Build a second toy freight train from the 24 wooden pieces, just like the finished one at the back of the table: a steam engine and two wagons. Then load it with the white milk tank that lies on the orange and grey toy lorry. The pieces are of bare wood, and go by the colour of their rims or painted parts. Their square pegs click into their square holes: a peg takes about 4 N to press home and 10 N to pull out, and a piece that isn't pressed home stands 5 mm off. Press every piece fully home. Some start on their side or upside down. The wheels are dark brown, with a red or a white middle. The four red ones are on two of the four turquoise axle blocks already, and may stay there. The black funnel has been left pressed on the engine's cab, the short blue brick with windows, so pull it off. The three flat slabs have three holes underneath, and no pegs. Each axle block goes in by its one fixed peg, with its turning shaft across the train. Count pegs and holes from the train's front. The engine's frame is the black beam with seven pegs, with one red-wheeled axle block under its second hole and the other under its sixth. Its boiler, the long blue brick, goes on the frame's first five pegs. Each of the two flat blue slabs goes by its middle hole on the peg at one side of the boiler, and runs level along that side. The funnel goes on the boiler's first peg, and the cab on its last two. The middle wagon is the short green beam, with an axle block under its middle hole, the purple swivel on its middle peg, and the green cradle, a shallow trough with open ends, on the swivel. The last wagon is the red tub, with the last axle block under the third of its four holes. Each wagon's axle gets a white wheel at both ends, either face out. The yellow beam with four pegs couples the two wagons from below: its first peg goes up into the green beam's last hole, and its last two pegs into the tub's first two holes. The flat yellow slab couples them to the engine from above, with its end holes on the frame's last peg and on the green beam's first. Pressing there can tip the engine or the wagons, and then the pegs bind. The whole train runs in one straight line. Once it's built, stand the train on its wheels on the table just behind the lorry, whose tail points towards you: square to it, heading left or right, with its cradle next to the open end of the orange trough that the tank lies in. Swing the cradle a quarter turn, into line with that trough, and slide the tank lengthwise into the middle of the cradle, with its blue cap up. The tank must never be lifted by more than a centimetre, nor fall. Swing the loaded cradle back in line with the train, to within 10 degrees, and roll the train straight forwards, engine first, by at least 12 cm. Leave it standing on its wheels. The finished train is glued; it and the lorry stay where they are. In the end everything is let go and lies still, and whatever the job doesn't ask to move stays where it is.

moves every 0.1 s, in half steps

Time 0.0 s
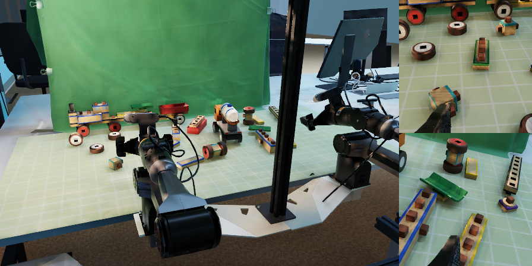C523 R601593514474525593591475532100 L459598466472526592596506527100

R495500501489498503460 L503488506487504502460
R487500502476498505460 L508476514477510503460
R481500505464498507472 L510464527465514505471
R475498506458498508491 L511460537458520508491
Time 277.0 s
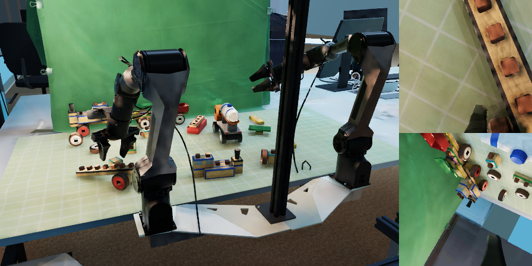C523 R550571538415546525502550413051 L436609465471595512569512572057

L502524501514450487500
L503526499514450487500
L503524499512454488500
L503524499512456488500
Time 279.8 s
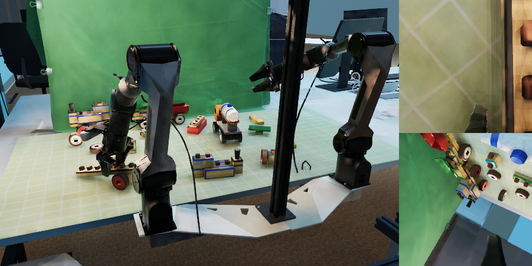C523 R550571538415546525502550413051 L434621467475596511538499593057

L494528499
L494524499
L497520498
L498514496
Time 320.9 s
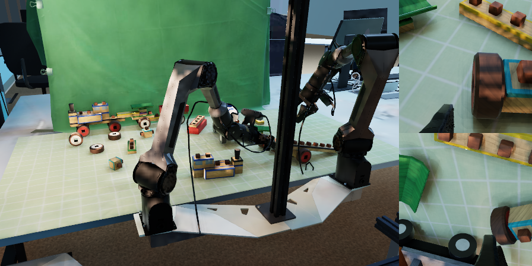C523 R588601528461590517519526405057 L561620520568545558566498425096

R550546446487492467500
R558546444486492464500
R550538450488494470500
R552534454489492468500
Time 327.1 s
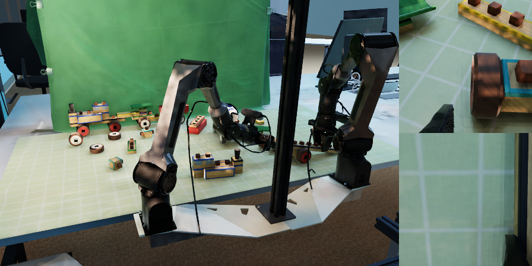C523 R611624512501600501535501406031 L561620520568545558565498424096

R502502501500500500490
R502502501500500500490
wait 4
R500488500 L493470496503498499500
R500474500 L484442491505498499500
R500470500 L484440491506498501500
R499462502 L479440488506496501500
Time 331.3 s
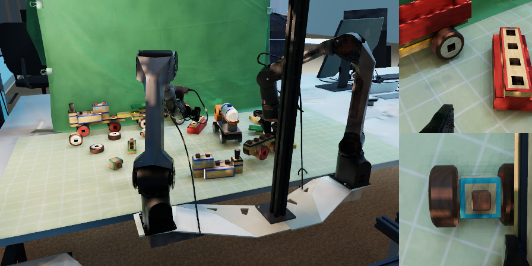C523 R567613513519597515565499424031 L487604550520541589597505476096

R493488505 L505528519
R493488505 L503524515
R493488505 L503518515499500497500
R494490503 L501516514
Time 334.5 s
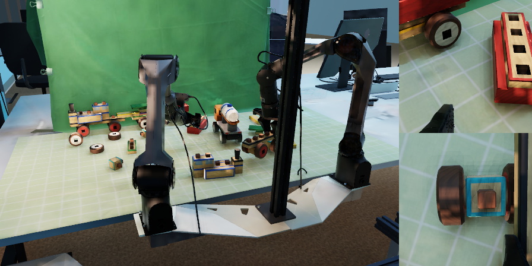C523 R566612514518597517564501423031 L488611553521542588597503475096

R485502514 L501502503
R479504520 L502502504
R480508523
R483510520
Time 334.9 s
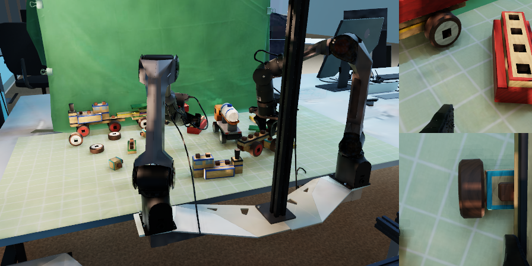C523 R562611516517597517564503423031 L488611553521543588597503476096

R487510518
R491510516 L498500503
R494512510
R499516506
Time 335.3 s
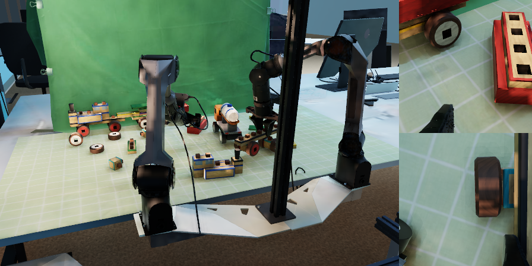C523 R560612518517597517564502423031 L488611553521543588597503476096

R502518504
R502518504
R502520504
R501522505
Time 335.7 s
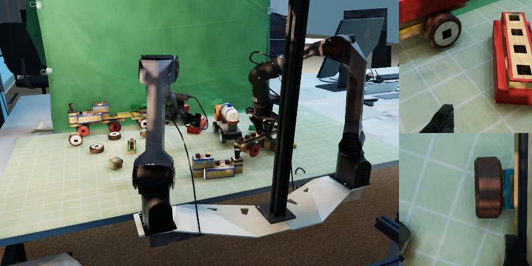C523 R560613518518597517564502423031 L488611553521542588597503476096

R502520504
R502518504
R503514502
R503514502
R503514502
R503514502
R502514501
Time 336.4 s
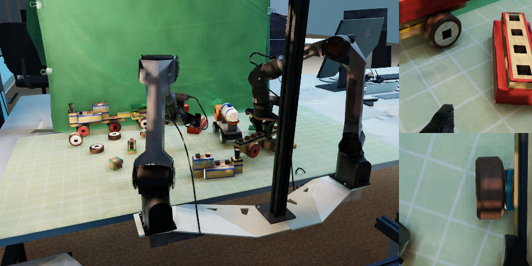C523 R560614519518597517564502423031 L488611553521542588597503476096

R503514502
R502510501
R502508501
R502508501
R502508501
R502508501
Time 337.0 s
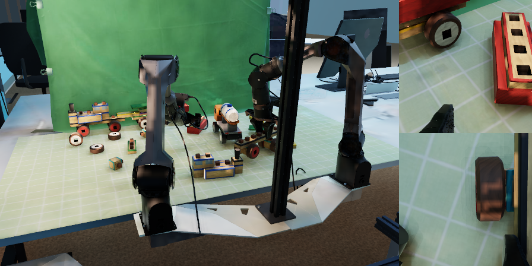C523 R560615519518597517564501423031 L488611553521542588597503476096

R502506501
R502504501
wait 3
R501502503
R504502505
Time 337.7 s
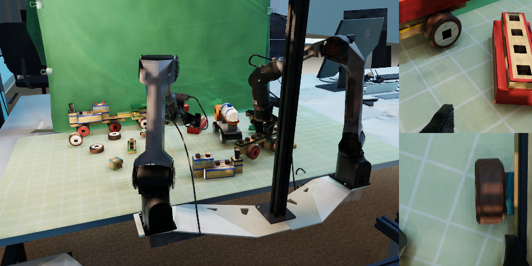C523 R561615519518597517564501423031 L488611553521542588597503476096

R502502504
hold
hold
hold
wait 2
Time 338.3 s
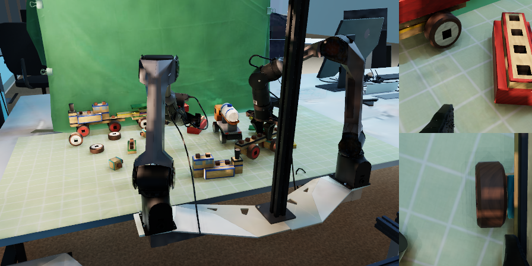C523 R561615519518597517564501423031 L488611553521542588597503476096

R498502499
R498504496
R498504496
R498504496
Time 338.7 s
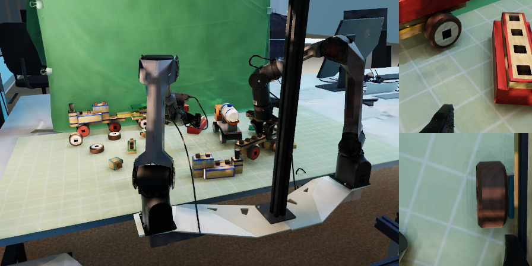C523 R561616519518597517564501423031 L488611553521542588597503476096

R498504496
R499506497
R499508497
R500510496
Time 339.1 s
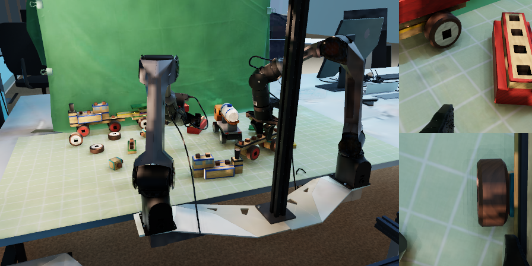C523 R561616519518597517564501424031 L488611553521542588597503476096

R499508497
R500506500
hold
hold
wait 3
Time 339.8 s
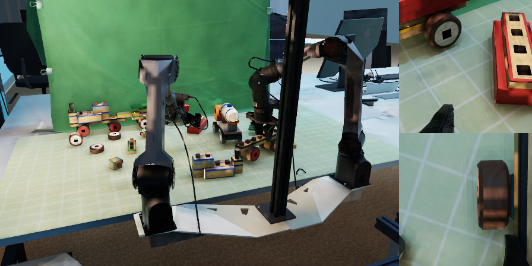C523 R561617519518597517564501424031 L488611553521542588597503476096

R501510494
R505518491497500498490
R507524488495502497490
R509530484491502495490
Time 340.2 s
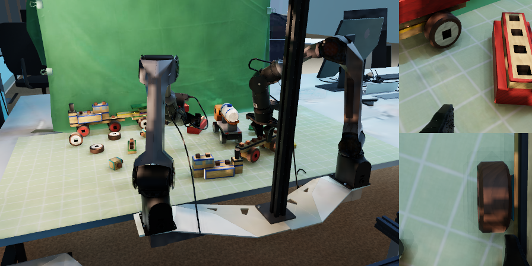C523 R561618519518597517565502424031 L488611553521542588597503476096

R508532482491500495490
R509534477490496494490
R511534477490498494490
R509532480490498494490
R510530483491504495490
R509530484491510495490
R509530484491510495490
R509530484490508494490
R509532480491504492490
R508532479491500492490
R506522485493500496490
R505512491497498498490
R502506497498500499490
R502500501500504500490
R501494498500502500490
R500490496500498500490
R499488495
R499488497500500500490
R499488497
R498488499
R498488499
R499488497
R499488497
R499488497
R499488497
R498488499
R498488499
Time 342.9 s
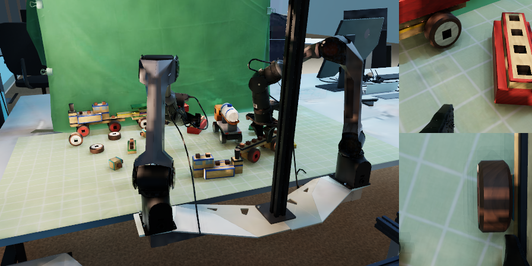C523 R561618519519597517565501424031 L488611553521542588597503476096

R497490501
R497492501
R497492501
R497492501
R497492501
R497492501
R497492501
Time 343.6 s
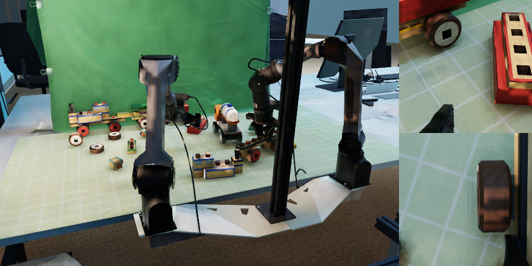C523 R561618519519597517565501424031 L488611553521542588597503476096

R497494501
hold
hold
hold
R502476501
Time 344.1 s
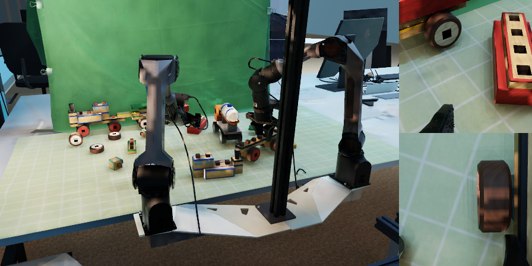C523 R561617519518597517565501424031 L488611553521542588597503476096

R503454502
R532448509500506500490
R558454515498508499490
R550474513498508499490
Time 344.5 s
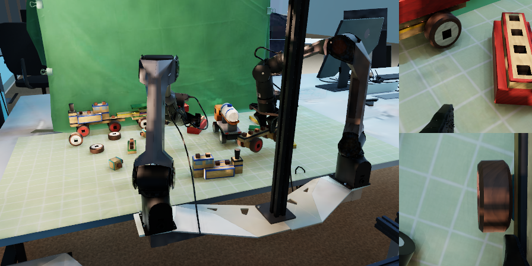C523 R565609521517597518562503422031 L488611553521542588597503476096

R563490511497508498490
R574500508497510498490
R589502510497512498490
R565502508498508499490
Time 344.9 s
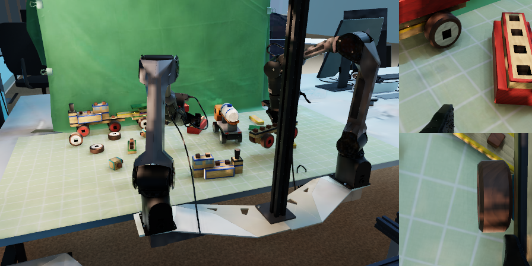C523 R576607523519597515557501418031 L488611553521542588597503476096

R562504504500508500490
R569504501500510500490
R584506498500512500490
R560506500500508500490
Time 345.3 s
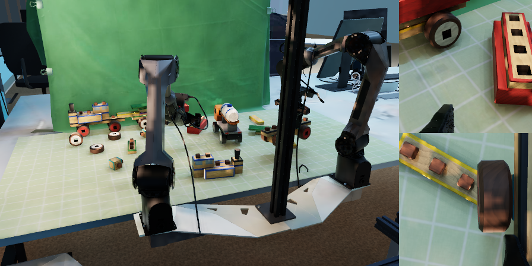C523 R588606522521597513552501414031 L488611553521542588597503476096

R560508496500508500490
R568508491502508501490
R583510484502512501490
R560510489500508500490
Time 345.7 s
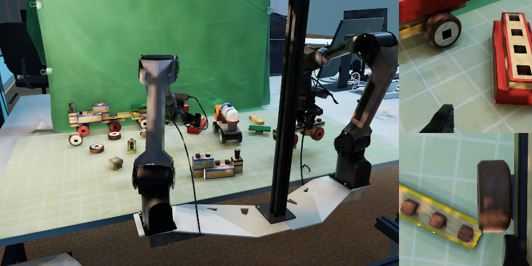C523 R599607520521597512546501411031 L488611553521542588597503476096

R556512484500508500490
R561514478500510500490
R570514471500512500490
R552512479500508500490
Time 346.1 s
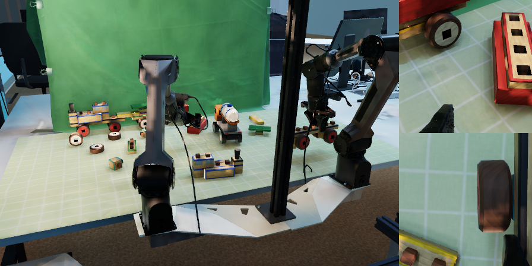C523 R609608516522597511540501408031 L488611553521542588597503476096

R537524484
R526534487502502501490
R519534490
R511534497
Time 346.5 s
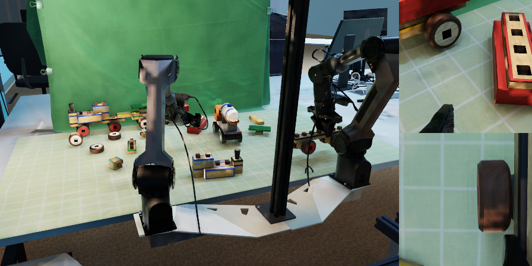C523 R613611513522597509538500407031 L488611553521542588597503476096

R505532503
R504530505
R504524505
R505524503
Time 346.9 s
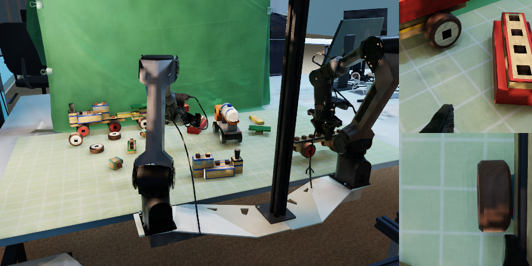C523 R613614514521597511539502408031 L488611553521542588597503476096

R505526503
R506524501
R505524503
R503524502
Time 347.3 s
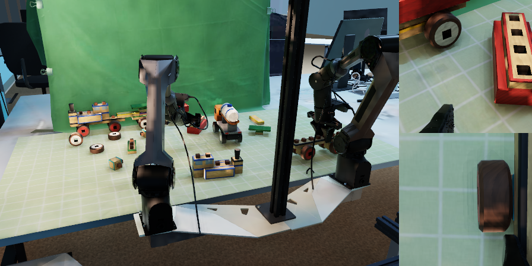C523 R613617514521597511538502408031 L488611553521542588597503476096

R503522502
R504516500
R504512500
R504512500
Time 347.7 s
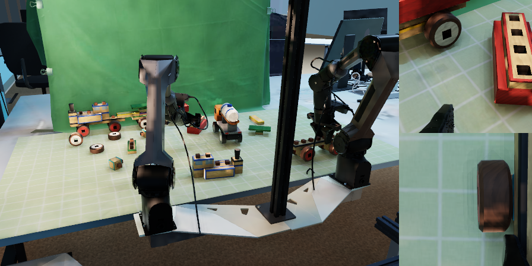C523 R613618514521597511538502408031 L488611553521542588597503476096

R504510500
R504510500
R504510500
R504510500
R504510500
R502508501
R502506501
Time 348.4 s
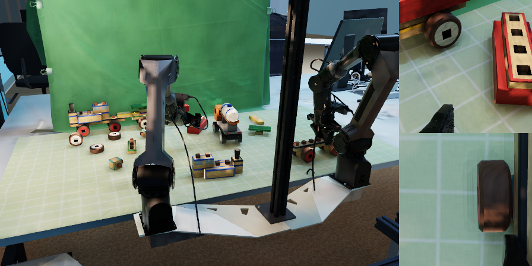C523 R614619514522597511539501408031 L488611553521542588597503476096

hold
hold
hold
R500502500500500500522
R500502500500502500522
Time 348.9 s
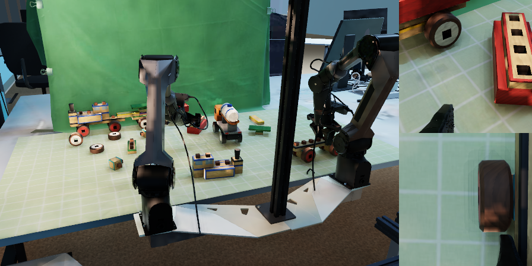C523 R614619514522597511539502408044 L488611553521542588597503476096

R500502500500502500515
hold
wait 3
R496478495
R491454492
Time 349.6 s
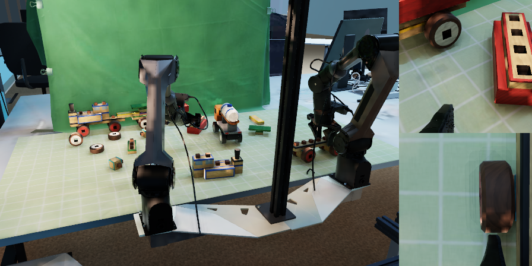C523 R613618514522597511538502408052 L488611553521542588597503476096

R481436496498494499538
R473430496497490501538
R460446505495476501524
R451460513494464503506
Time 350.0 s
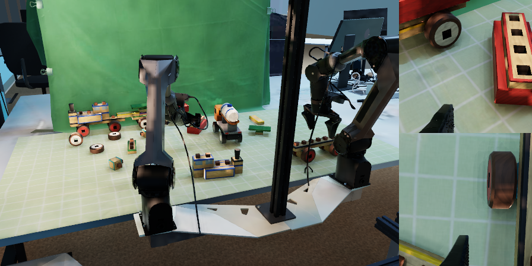C523 R609609515522597513545501411089 L488611553521542588597503476096

R443472518494454503500
R440480520492450502500
R436482518492448502500
R434482517493446500500
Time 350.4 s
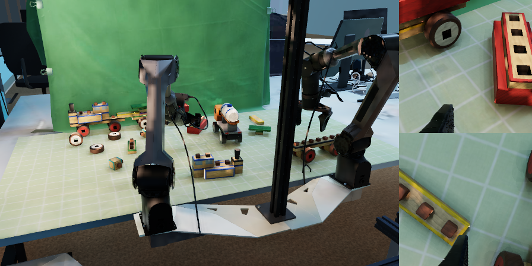C523 R600606520517597516567500426090 L488611553521542588597503476096

R431484515493446500500
R430484513493448500500
R429484510493448500500
R429484507493448500500
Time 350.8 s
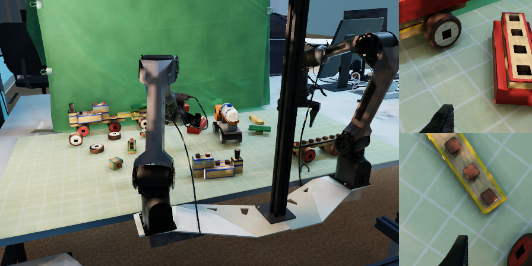C523 R589604523513598518586498449090 L488611553521542588597503476096

R428484504493446500500
R427486502493448500500
R426486496493448500500
R425486493496448500500
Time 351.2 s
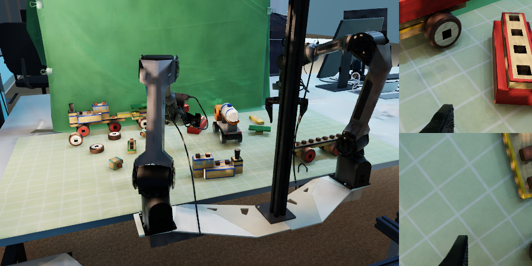C523 R578602524508598518597497476090 L488611553521542588597503476096

R424486491496446500500
R424486488496446500500
R423488485496446500500
R425490482496448500500
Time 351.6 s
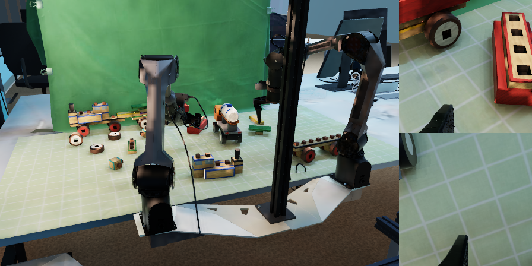C523 R566601523503598519600496505090 L488611553521542588597503476096

R426492476494448499500
R427494474494448499500
R430498469494446499500
R432500465494446499500
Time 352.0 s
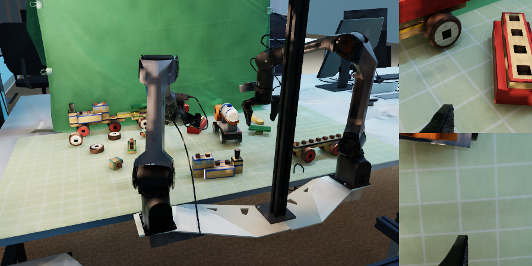C523 R555601520500599517594495533090 L488611553521542588597503476096

R433504461493446496500
R432506458493448496500
R436508456493448496500
R438510452493448496500
